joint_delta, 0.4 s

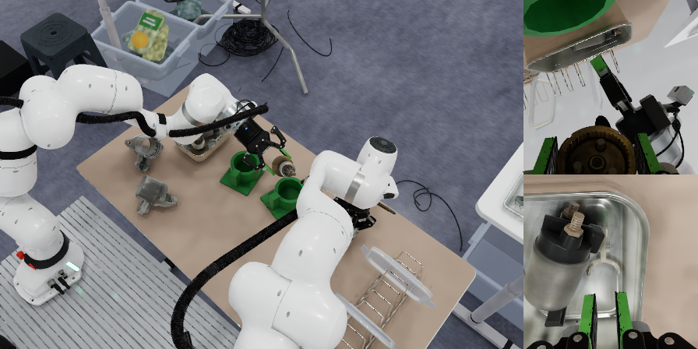R joints 28 25 -17 -94 8 107 7, 600 -275 81, -20 0 -98, 3 -100 0, 18. L joints 6 25 -32 -104 -69 130 -42, 595 -26 181, -1 -92 -38, 93 -15 34, 62. Camera -37 -475 1303, 42 35 -83, 64 -77 0

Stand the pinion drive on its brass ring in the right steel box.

R486422509493549469470504 L470534492513450542390460
